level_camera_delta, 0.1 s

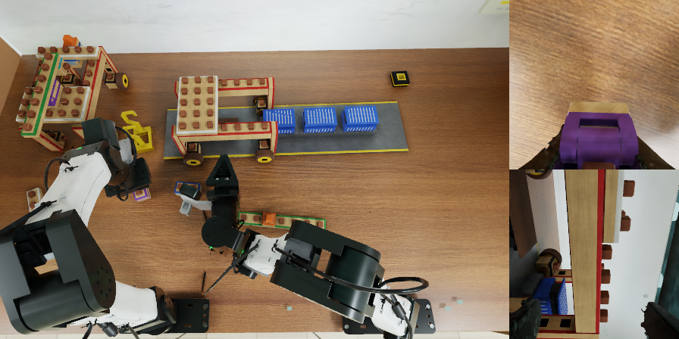R -78 655 261, -3 1 100, 1 -100 1, 65. L -306 739 249, -4 99 16, 94 -2 34, 31. Camera 785, -1 93 36, 100 1 0

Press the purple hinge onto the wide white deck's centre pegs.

R500500500500500500500 L489491506498470493469
